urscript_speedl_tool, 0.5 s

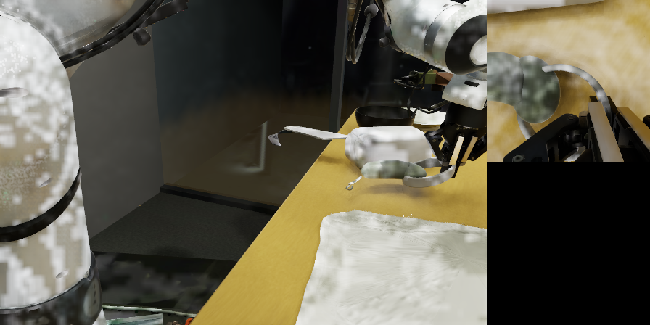R 406 294 735, -1 97 23, 100 0 1, 10. Camera 344, 0 35 94, 100 0 0

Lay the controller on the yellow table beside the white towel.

speedl(in_tool([0.001, 0.000, 0.001, 0.00, -0.01, 0.00]), a=5)
rq_move(255)
